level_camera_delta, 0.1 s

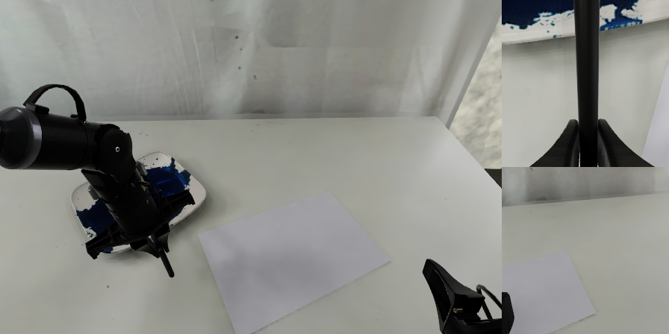R 244 321 183, -10 28 96, 99 9 8, 100. L -171 429 301, 11 99 5, 84 -12 52, 10. Camera 486, -2 65 76, 100 4 0

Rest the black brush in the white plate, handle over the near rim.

R500500500 L469500492503523499490
